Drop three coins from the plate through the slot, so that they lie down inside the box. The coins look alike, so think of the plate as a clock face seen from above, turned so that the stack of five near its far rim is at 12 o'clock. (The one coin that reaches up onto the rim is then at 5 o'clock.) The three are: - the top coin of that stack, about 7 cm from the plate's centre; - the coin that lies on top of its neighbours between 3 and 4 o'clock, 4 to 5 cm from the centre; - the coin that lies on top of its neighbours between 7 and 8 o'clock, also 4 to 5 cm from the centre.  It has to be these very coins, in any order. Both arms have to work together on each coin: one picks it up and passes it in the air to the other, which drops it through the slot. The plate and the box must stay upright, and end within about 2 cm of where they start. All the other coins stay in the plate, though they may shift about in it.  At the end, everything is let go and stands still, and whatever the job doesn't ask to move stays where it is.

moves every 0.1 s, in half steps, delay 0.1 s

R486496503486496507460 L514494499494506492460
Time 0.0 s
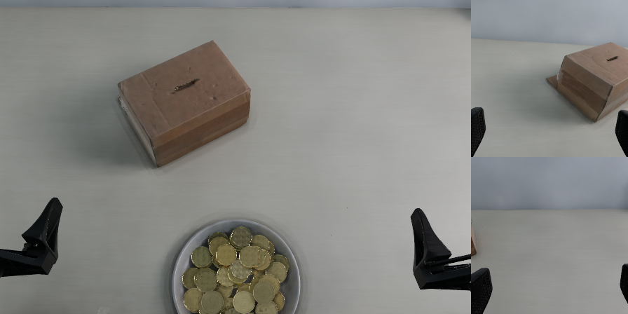C563 R568618293490522597600501510100 L429620297514527595599492488100

R474494505473490515460 L528488499487512483460
R462488508465488520460 L540480500481516477460
R456484510461486522476 L544474500479516473460
R454486512459488520489 L546472500477516473466
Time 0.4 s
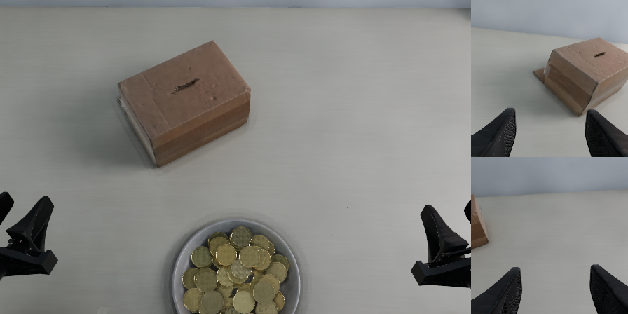C563 R563617294483538591598510514044 L434619297523534591597481482035

R451490514457490520500 L548474500475516473483
R447494516455492518500 L554474502475516473500
R443496519455492516500 L558474501473516475500
R439502519454494512500 L564472501473514475500
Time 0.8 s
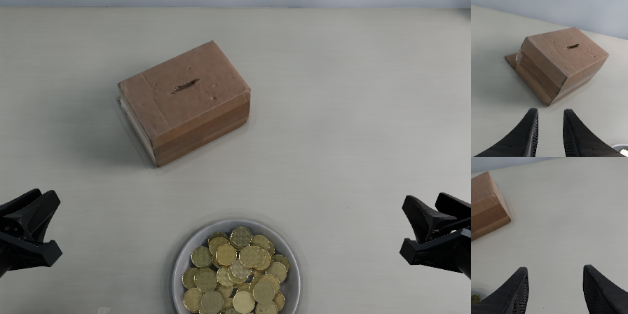C563 R555617296473558577596524515041 L442616297536543583591466478018

R435504519454496508500 L570470499471514475500
R433510517452498504500 L578470499469512477500
R431514517452500502500 L582472496469510479500
R452512512468500499500 L558480499481504489500
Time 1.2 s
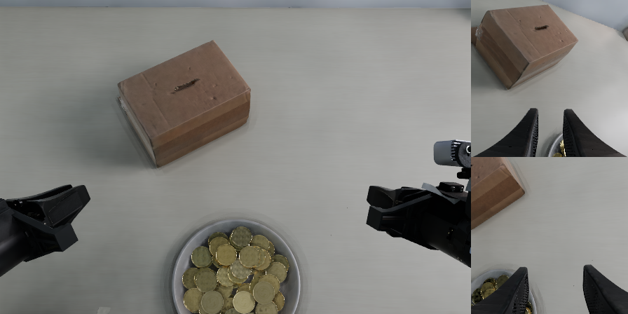C563 R545618299469573561594531510041 L452612296549550572584452477018

R452516508472500497500 L558480497483500489500
R444520507468500497500 L568480493481502489500
R448518506472500497500 L562480493483502489500
R444524505470502495500 L566480489485504489500
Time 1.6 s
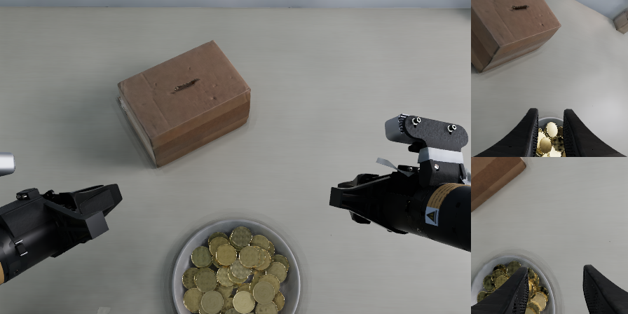C563 R536622300471585544595531504041 L464609295554555563580443481018

R436532501466502492500 L573482485484506491500
R442526501470502493500 L565484485486504493500
R440534497470504491500 L565484483488504493500
R436540491469504489500 L569486477488504493500
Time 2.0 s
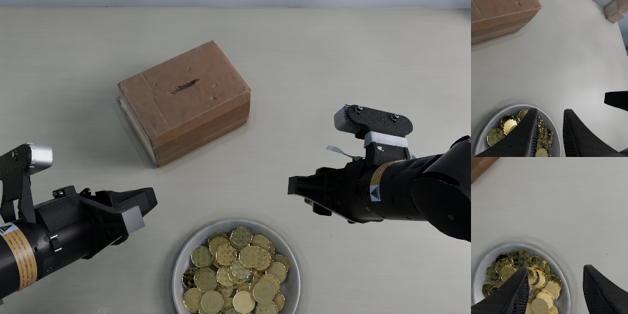C563 R527627301476593529597526498041 L475608292559558557577438484018

R440538491471504489500 L563488477488504493500
R441542487471504487500 L539490486492502494500
R441546483471504485500 L518494497
R441548479473504483500 L508496500
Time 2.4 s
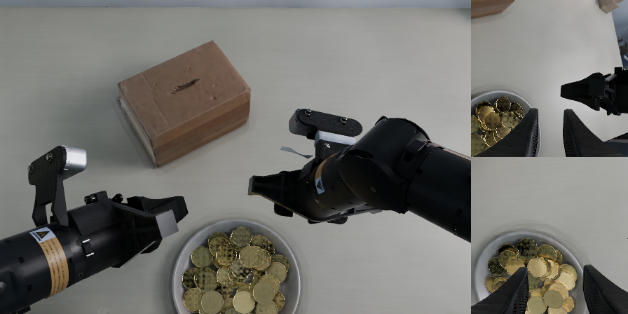C563 R517634299483598514598518493041 L482607289561559553574434487018

R461534484481504489500 L508494500
R469528485486504491500 L508494500
R473526485488502491500 L506494500
R473528485488502491500 L504496500
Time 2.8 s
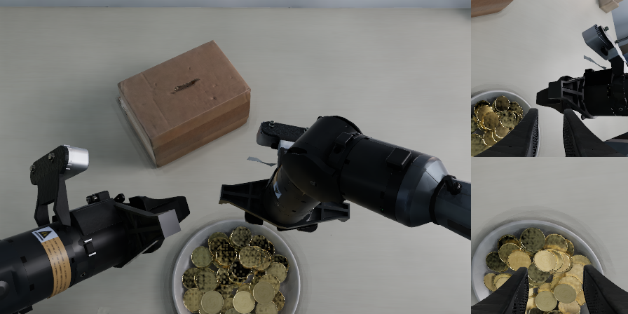C563 R511640297489599506599511490041 L482606289561559553574434487018

R477526485490502490500
R481520487490502492500
R483516489492502492500
R486514491494502494500
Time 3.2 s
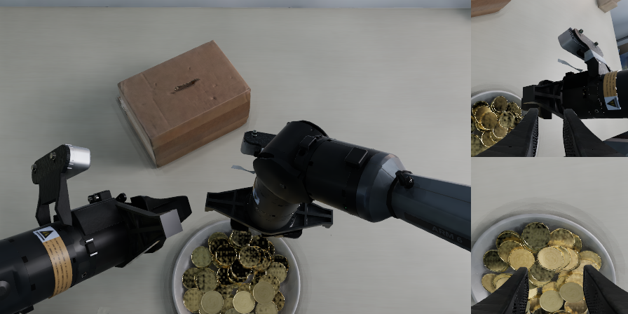C563 R508644295494600501599506489041 L483606289562559552574434487018

R486512491494502494500
R486512491494502494500
R488512491494502494500
R492508492494502496500
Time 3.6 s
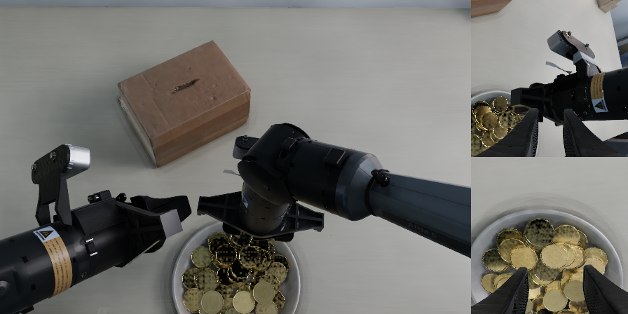C563 R506646294496600499599503488041 L482606289561559553574434487018

R496504496
R496502496
R498502498
hold
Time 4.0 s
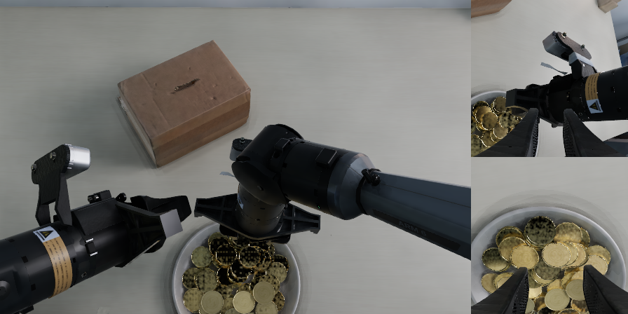C563 R505646293497600498599503488041 L482606289561559553574434487018

hold
hold
hold
hold
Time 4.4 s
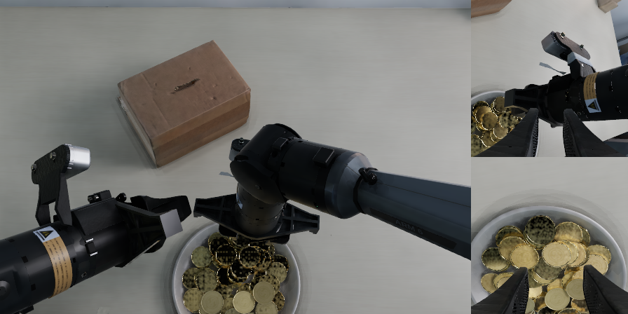C563 R505646293497600497599502487041 L482606289561559553574434487018

hold
R492520508500502500500
R487536517500504502500
R483542521500506504500
R481538523502506506500
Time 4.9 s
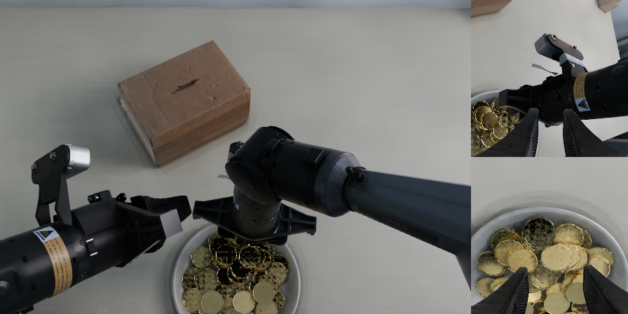C563 R505650293499600495599500487041 L482606289561559553574434487018

R485524521504506506500
R489520517504504504500
R491518514502504504500
R493518512
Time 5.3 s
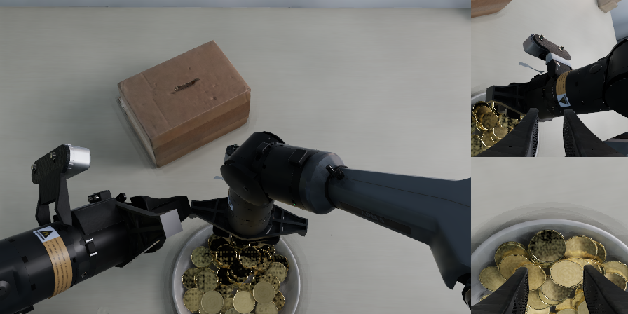C563 R503655295498600495599501485041 L482606289561559553574434487018

R493518512
R493516512504502504500
R495516512
R495516512
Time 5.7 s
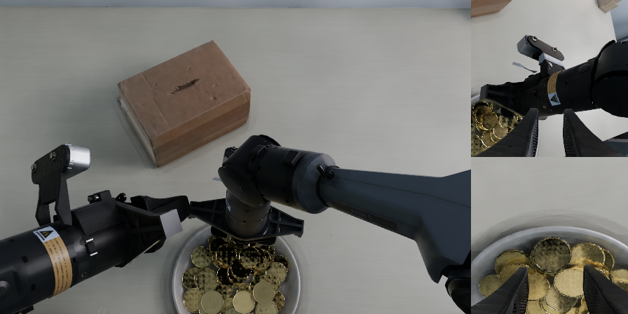C563 R502658296497600495599502484041 L482606289561559553574434487018

R498512508
R500508508
R500504506
R500504506
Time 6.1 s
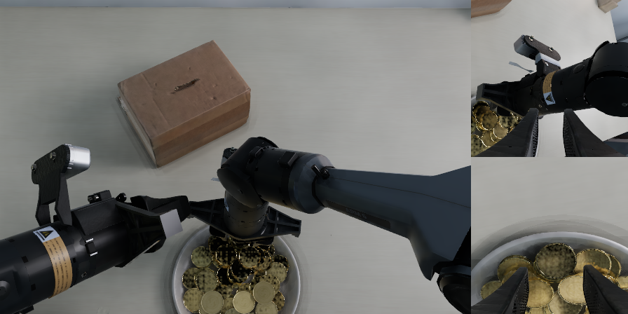C563 R501659296497600496599502484041 L482606289561559553574434487018

R502504506
R502504506
R502504504
R502502502
hold
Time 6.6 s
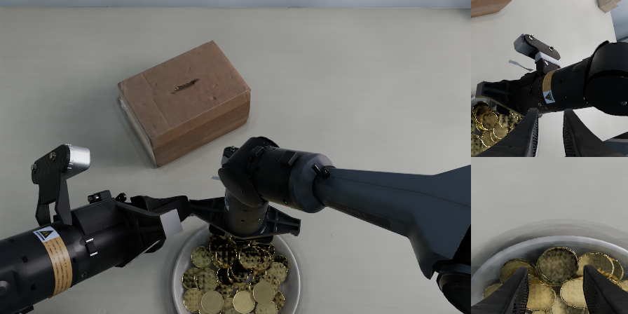C563 R501659297496600497599504484041 L482606289561559553574434487018

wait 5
R502506502500502502500
R504512504
R502512506
R500514504
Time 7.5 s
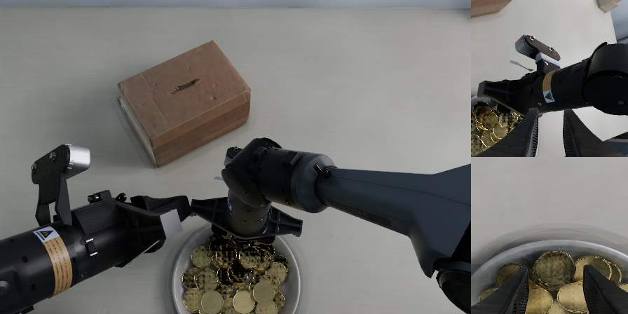C563 R502661297496600497598504482041 L482606289561559553574434487018

R498516500
R498514500
R498508500
hold
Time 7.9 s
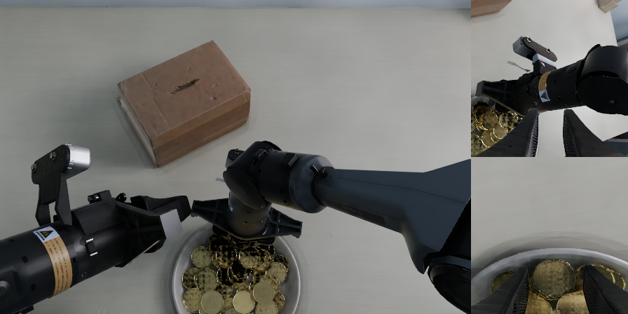C563 R502663298495600497598504482041 L482606289561559553574434487018

hold
hold
hold
hold
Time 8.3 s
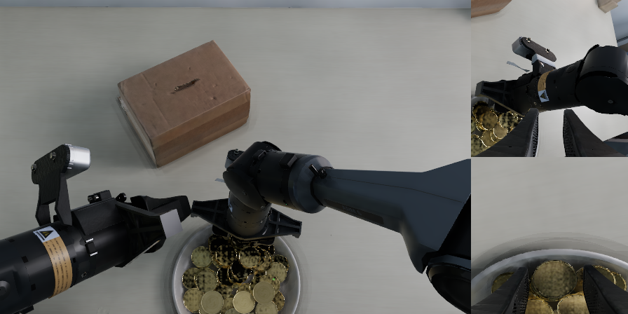C563 R502663298495600497598504482041 L482606289561559553574434487018

hold
R500498498
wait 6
R498498500
R496496500
R498496500
R498496500
R498496500
R498496500
R498496502
R498496502
R496496502
R496498502
R498498502
hold
hold
R498498500500502500489
R500498500500502500489
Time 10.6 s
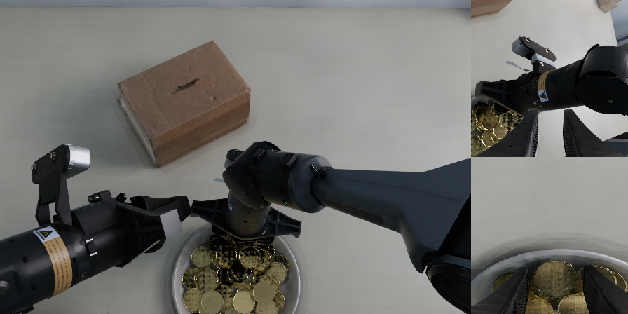C563 R502663298495600497598504482039 L482606289561559553574434487018

R500500500500500500495
hold
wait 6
R502476500
R504452500
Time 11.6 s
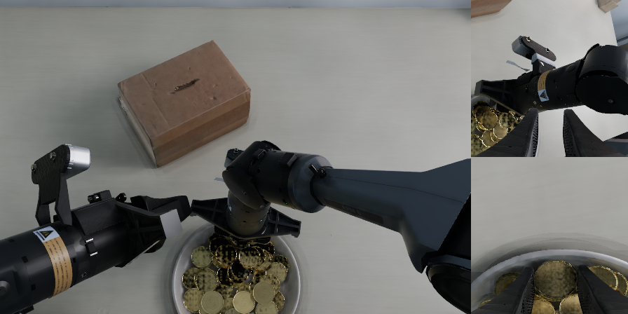C563 R502663298495600497598504482032 L482606289561559553574434487018

R498424496496510510500
R492410494495520518500
R486418491493530526500
R482430491491536530500
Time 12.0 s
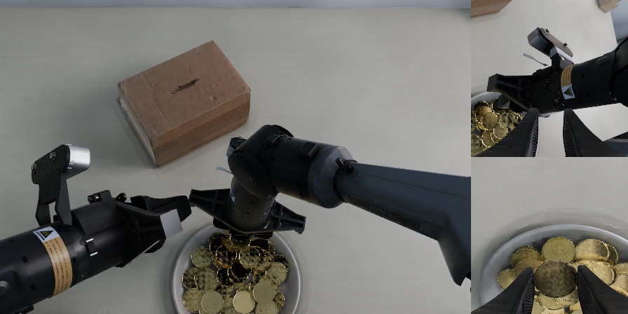C563 R501651297489599496597510477032 L482606289561559553574434487018

R482442491489538533500
R483450489489538533500
R484450495490538535500
R482446499492538536500
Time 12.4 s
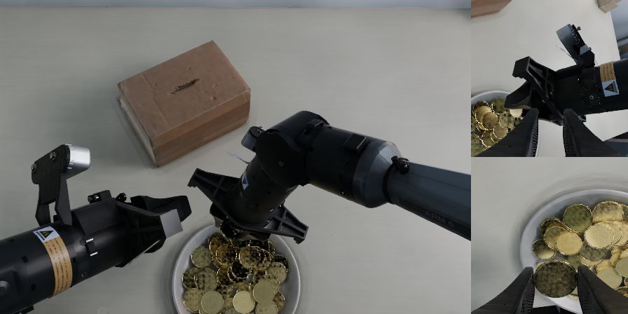C563 R497640294468595494585526455032 L482606289561559553574434487018

R484444503492540536500
R486444505492540534500
R490442508490540535500
R492442510490540535500
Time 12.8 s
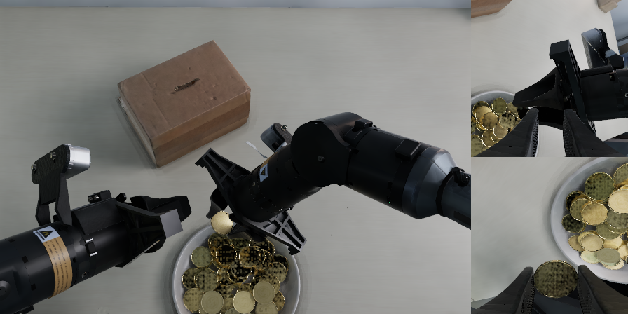C563 R494631293452588498570537439032 L482606289561559553574434487018

R495442512490540535500
R497442514490540535500
R501440516490540535500
R505440518490540535500
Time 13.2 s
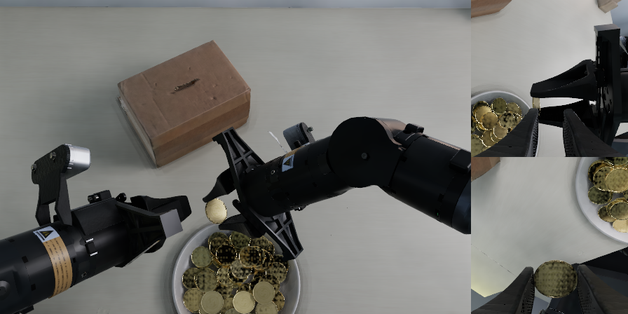C563 R493621294436577504548544424032 L482606289561559553574434487018

R505460514493528522500
R505482512497518512500
R504498510498510504500
R504502510500506502500
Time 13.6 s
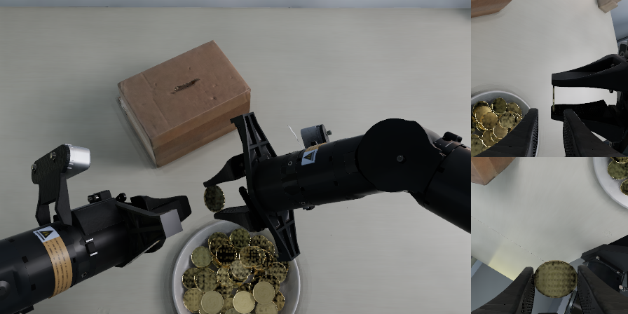C563 R492615295429569510532546417032 L482606289561559553574434487018

R504502508
R504502508
R504502506
R502500506
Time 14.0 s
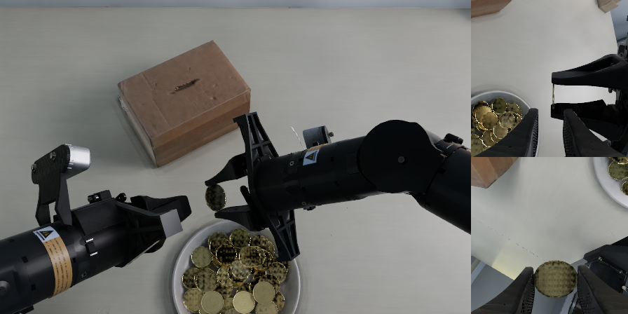C563 R493615296428569512530546416032 L482606289561559553574434487018

hold
hold
hold
hold
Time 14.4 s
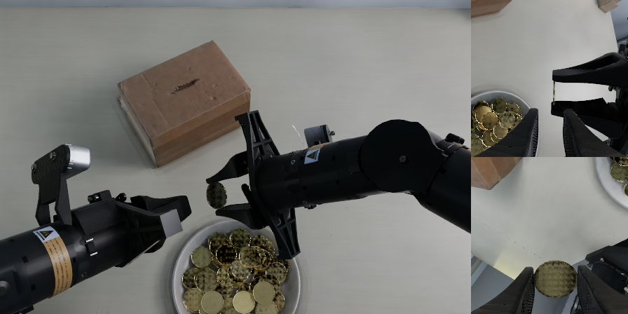C563 R493615296428569512530546417032 L482606289561559553574434487018

L514510509
L527518517502498502500
L531518519
L529514517
L525512515
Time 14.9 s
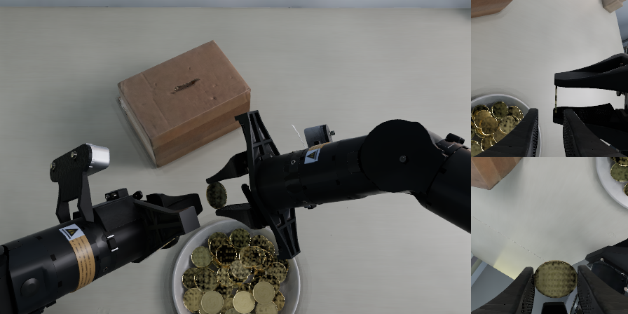C563 R493615296428569512530546417032 L486609291560560553576436487018

L521510513
L515508513
L513508511
L511506512
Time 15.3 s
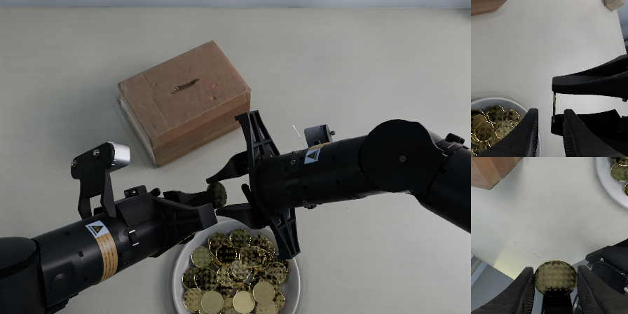C563 R493615296428569512530546417032 L489612293560560553576436487018

L513508511
L510508510
L508504506
L504500504
